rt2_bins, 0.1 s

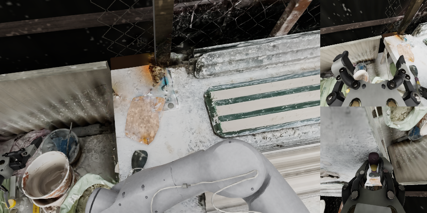R 284 107 13, 15 -7 -99, 40 92 0, 27. L 460 354 271, 93 -24 -27, -25 -97 -1, 121. Camera 226 6 839, 41 -6 -91, -16 -99 0

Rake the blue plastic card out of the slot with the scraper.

0 128 126 136 128 130 122 255 128 128 128 128 128 128 0
